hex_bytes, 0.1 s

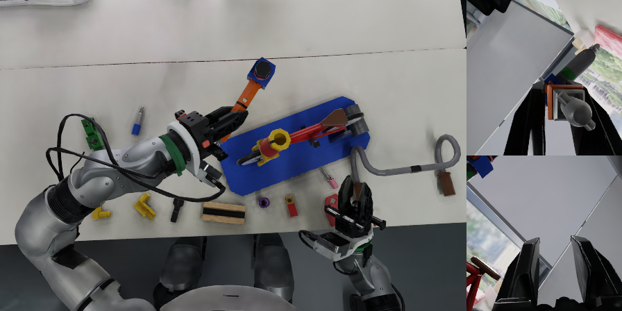R 193 642 46, -13 -67 73, 64 -62 -46, 23. L 0 578 152, 78 32 54, -60 63 49, 13. Camera 862, -1 99 15, 100 1 0

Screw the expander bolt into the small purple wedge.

800800800800800800B457DF8817708057C1828FFF
